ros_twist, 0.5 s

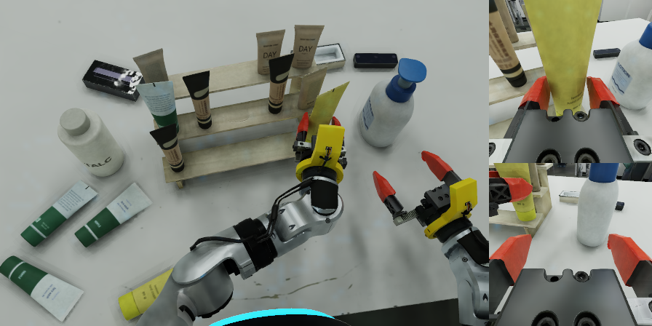R 293 -261 89, 95 27 -18, 27 -96 -1, 87. L 383 -141 108, 95 -24 -19, -24 -97 -1, 40. Camera 83 20 639, 41 -5 -91, -12 -99 0

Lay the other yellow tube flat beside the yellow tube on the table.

right_twist: {linear: {x: 0.000, y: 0.000, z: 0.000}, angular: {x: 0.00, y: 0.00, z: 0.00}}
right_gripper: {position: 0.087}
left_twist: {linear: {x: -0.006, y: 0.000, z: 0.030}, angular: {x: 0.00, y: 0.00, z: 0.00}}
left_gripper: {position: 0.033}
